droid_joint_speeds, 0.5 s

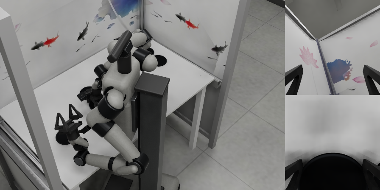R joints -1 75 -43 -136 26 50 -6, 314 -179 14, 17 24 -95, 82 -57 1, 90. L joints 54 28 11 -139 0 -77 -6, 255 164 359, 37 -35 86, -9 -94 -34, 89. Torso joints 640. Base. Camera -418 1063 1573, 23 -65 -72, -94 -33 0

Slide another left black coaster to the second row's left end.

[-0.07, 0.07, -0.09, 0.02, 0.00, -0.08, 0.01, 0.01, 0.00, 0.00, 0.00, 0.00, 0.00, 0.00, 0.00, 0.01, 0.000, 0.000, 0.000, 0.000]
